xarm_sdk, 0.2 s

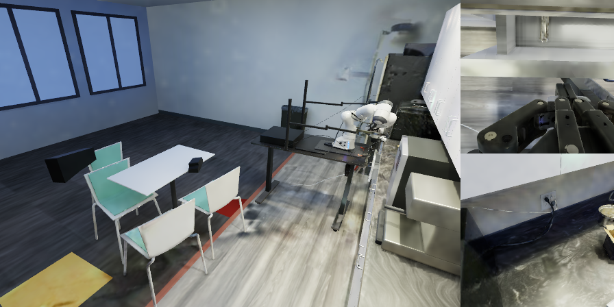R 244 181 -35, 6 -2 -100, -1 -100 2, 3. Camera 162 -2722 1048, -46 78 -41, 86 51 0
arm.set_servo_cartesian([243.9, 180.7, -35.5, 179.0, -3.7, -0.6])
arm.set_gripper_position(30)

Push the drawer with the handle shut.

arm.set_servo_cartesian([259.0, 191.9, -65.4, 179.9, -6.4, -1.2])
arm.set_gripper_position(3)
